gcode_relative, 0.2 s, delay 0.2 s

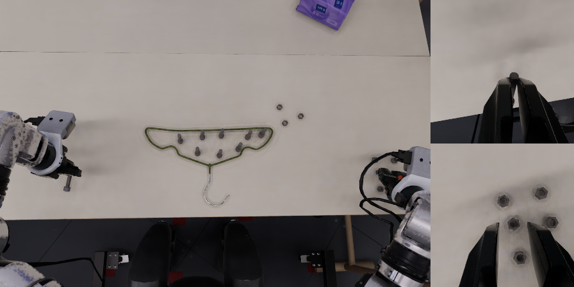R 325 -364 44, 58 -3 -82, -7 -100 -1, 25. L 224 304 60, -4 -8 -100, -2 -100 8, 7. Camera 151 24 719, 26 -1 -97, 15 -99 5

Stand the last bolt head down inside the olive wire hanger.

T1 G91 G1 X0.0 Y0.0 Z0.0 A0.0 B0.0 C0.0 S25.1
T2 G91 G1 X9.9 Y-14.2 Z2.4 A-1.6 B-7.4 C-1.7 S0.0
